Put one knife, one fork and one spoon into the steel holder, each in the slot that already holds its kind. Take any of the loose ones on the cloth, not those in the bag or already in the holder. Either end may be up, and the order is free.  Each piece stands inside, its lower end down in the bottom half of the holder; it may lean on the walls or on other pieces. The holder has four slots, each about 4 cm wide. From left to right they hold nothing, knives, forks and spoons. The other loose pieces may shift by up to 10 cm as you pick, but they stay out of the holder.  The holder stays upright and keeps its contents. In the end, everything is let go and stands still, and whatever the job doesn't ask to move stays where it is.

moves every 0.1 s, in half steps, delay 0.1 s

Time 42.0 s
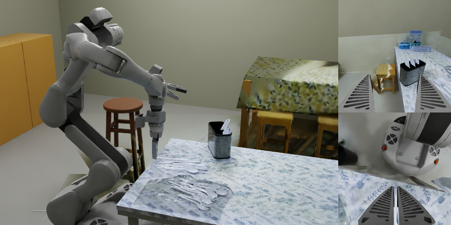C520 R483707673494600505515496599008e440588610 L520659756588532465463500407119e365610816

R521420505524528512500
R528418507522530513500
R531418508522530513500
R533420507522528513500
R535424508522528513500
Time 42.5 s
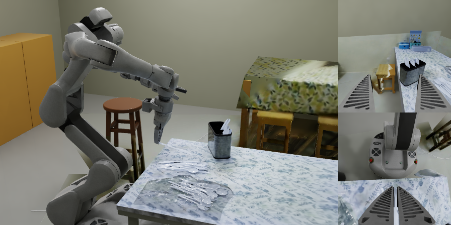C520 R488686676484594530544479587008e436583608 L520659756588532465463500407119e365610816

R540426511521528511500
R545428513522530513500
R549430516522530513500
R551434517522528513500
R552438519522528513500
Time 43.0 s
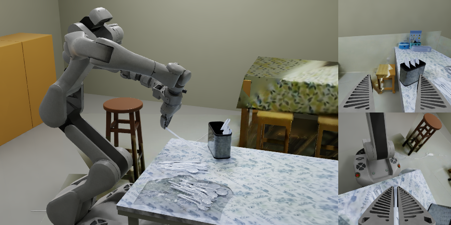C520 R497670679483584551566472570008e437582608 L520659756588532465463500407119e365610816

R553444521523528515500
R556450524523528515500e522500513
R560454525521528516500e525498514
R562456524520528514500
R562458524521528516500
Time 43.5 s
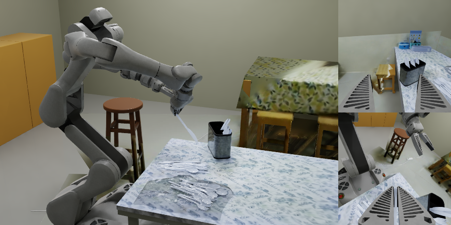C520 R511656685488570570584470545008e441583611 L520659756588532465463500407119e365610816

R560466525521528516500
R564468528521528516500
R539482518513518512500
R539484520513516512500
R555474527519524512500
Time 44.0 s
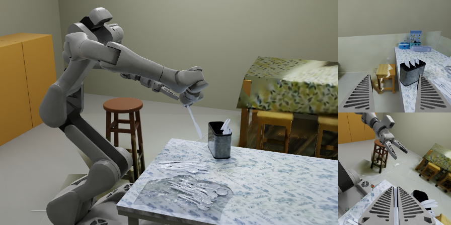C520 R524649690495557582594475522008e444587613 L520659756588532465463500407119e365610816

R541486519514518510500
R543486518514518510500
R558476525520524514500e514512514
R544486520514518510500e512506510
R543494518512518510500
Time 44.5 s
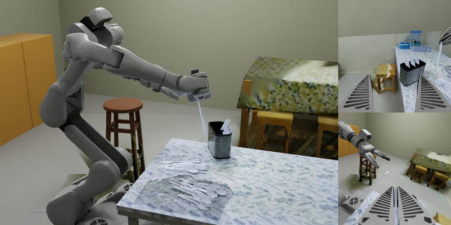C520 R535644695506545589598482503008e447590616 L520659756588532465463500407119e365610816

R558484525518524515500
R544490520513518512500
R544490522514518510500
R561482526519524512500
R542492521515516512500
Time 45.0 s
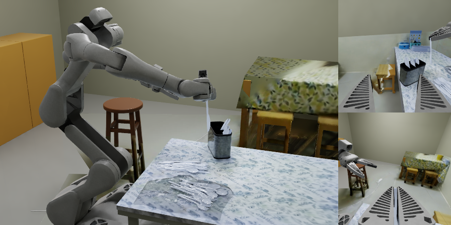C520 R548640700519533593598494482008e449593618 L520659756588532465463500407119e365610816

R544494520515516512500
R561486526518524515500
R544492520512518510500
R537494520512516510500e501524508
R546490521517518511500e502528512
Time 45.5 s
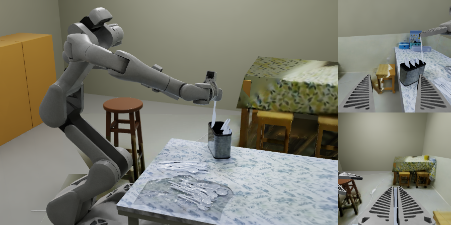C520 R559636705530524592595504468008e450596620 L520659756588532465463500407119e365610816

R539506520513518512500
R524504512509510507500
R518500513508508505500
R524496512508508505500
R522496513507508506500
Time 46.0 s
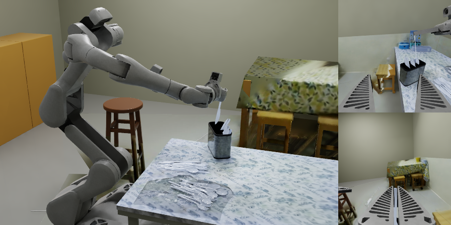C520 R566637708538518591590513459008e450600621 L520659756588532465463500407119e365610816

R521498509507508506500
R516496509506506504500
R512498510506506504500
R514496508505506502500
R511498507505504502500
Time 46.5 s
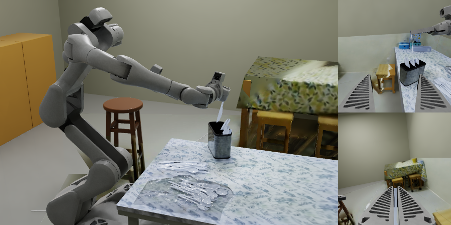C520 R570636709543516589587518455008e451601623 L520659756588532465463500407119e365610816

R513496506505504502500
R511498507503504503500
R508498504
R503498503
R503496503
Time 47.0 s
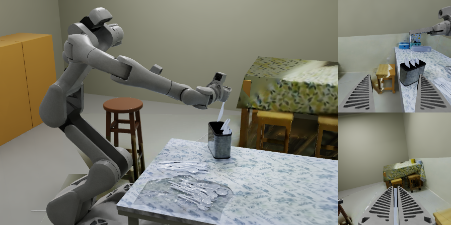C520 R571636710544515588586520454008e451601623 L520659756588532465463500407119e365610816

R503496501
R503496501
hold
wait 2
R496526500
R491550499
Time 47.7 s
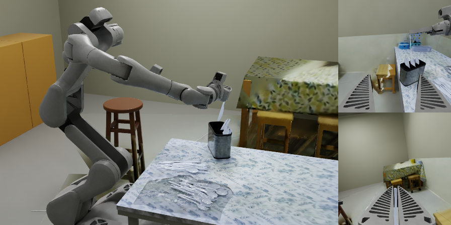C520 R572638710545515588586521453008e451604624 L520659756588532465463500407119e365610816

R487570500
R483582500
R485562501
R484562502
R484566502
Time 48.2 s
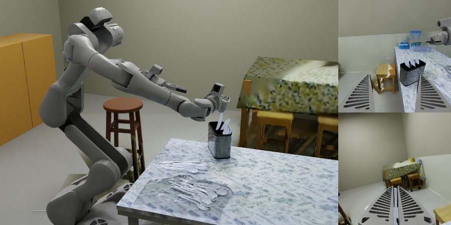C520 R570652710545514588586521453008e450612628 L520659756588532465463500407119e365610816

R484562502
R484554504e492538520
R485548501e492536520
R487544500
R490534502
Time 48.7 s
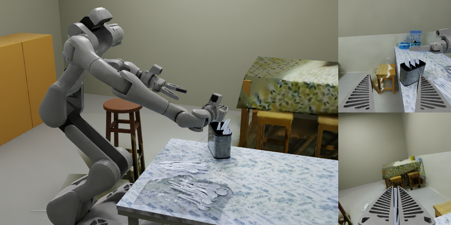C520 R568663709545515588586521453008e449619632 L520659756588532465463500407119e365610816

R492522503
R492520503
R492516503
R494514502
R494512502
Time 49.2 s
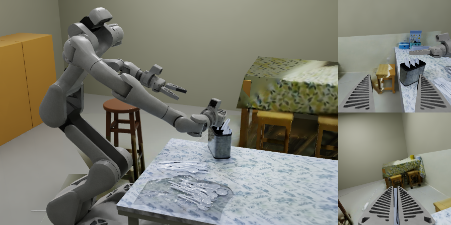C520 R567667709545515588586521453008e449622634 L520659756588532465463500407119e365610816

R494512502
R494512502
R494508502
R497504503
R496500501
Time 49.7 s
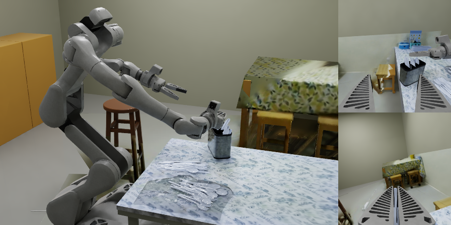C520 R567669710545515588586521453008e449623636 L520659756588532465463500407119e365610816

R496500501
hold
hold
R498500501500500500514
R498500501500500500510
R500500500500500500505
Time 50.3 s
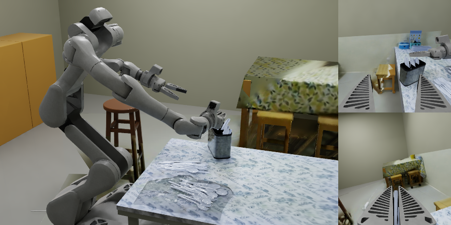C520 R566669710544515588586521453018e449623636 L520659756588532465463500407119e365610816

hold
hold
hold
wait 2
R493496488
R487494475
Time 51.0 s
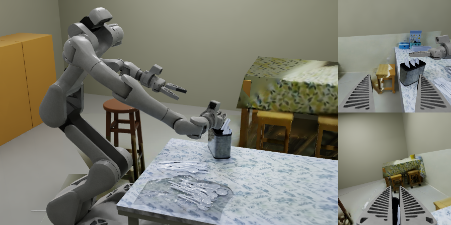C520 R565669709544515588586521453018e448622633 L520659756588532465463500407119e365610816

R478486453
R474484446
R477490451
R481494460
R481496466
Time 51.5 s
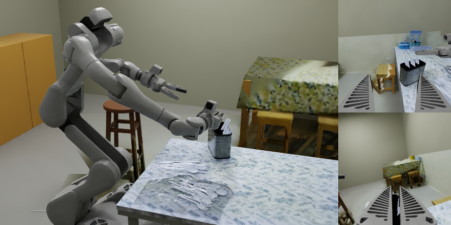C520 R561665699545514588586521453018e444620626 L520659756588532465463500407119e365610816

R484496470
R487498475
R488498479
R489500483
R491502486
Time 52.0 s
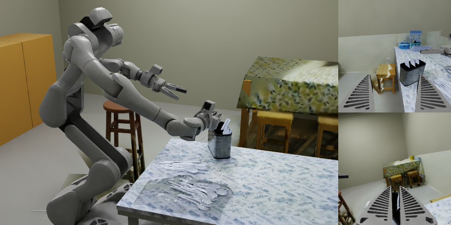C520 R559663694545514588586521453018e441618623 L520659756588532465463500407119e365610816

R491502488
R491502488
R491502488
R492502490
R493504494
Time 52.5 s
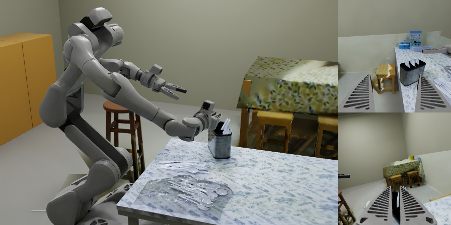C520 R557663691545514588586521453018e440617622 L520659756588532465463500407119e365610816

R495504498
R496506500
R497506497
R497506497
R497506499
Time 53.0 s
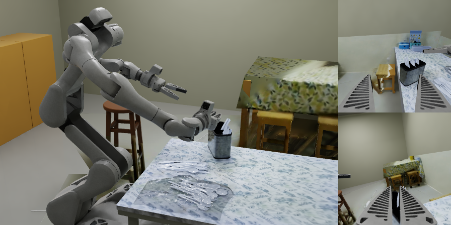C520 R557663691545514588586521453018e440617621 L520659756588532465463500407119e365610816

hold
hold
hold
hold
hold
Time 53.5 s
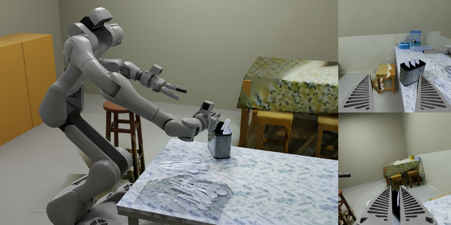C520 R557663691545515588586521453018e440617621 L520659756588532465463500407119e365610816

hold
hold
hold
hold
hold
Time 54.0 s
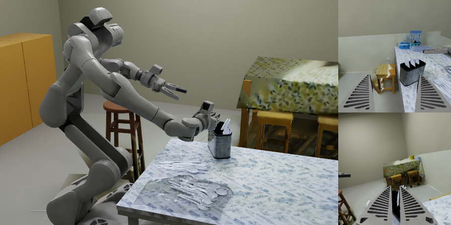C520 R557663691545515588586521453018e440617621 L520659756588532465463500407119e365610816

hold
hold
hold
hold
hold
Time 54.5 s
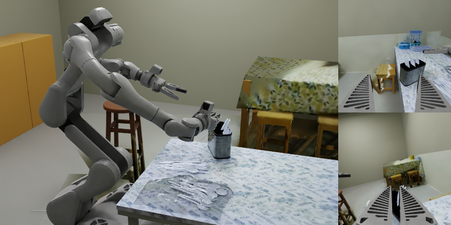C520 R557663691545515588586521453018e440617621 L520659756588532465463500407119e365610816

done
